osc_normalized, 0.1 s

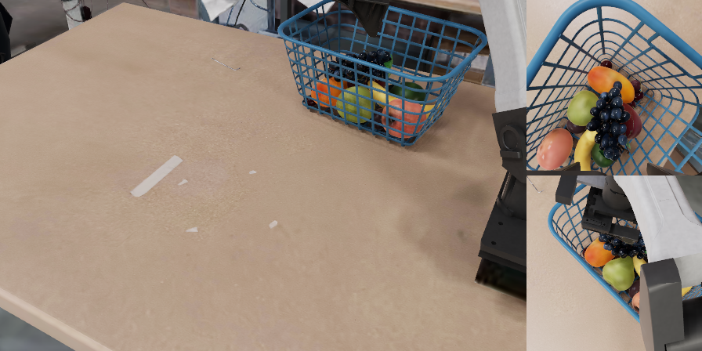R 339 -299 190, 18 -1 -98, 44 -89 9, 74. Camera 20 642 605, 40 -67 -63, -86 -50 -1

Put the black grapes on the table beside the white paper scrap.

[-0.001, -0.002, -0.001, -0.003, 0.005, 0.000, -1.00]
